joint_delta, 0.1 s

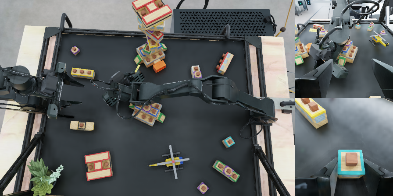R joints -2 143 106 -12 32 31, 116 140 20, 55 54 -64, 70 -72 0, 31. L joints 1 14 22 -27 1 0, -1 235 202, -2 -94 -33, -100 1 1, 57. Camera -223 -13 959, 28 2 -96, 5 -100 0

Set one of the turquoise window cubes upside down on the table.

R500502497505501499469 L500500500500500500501
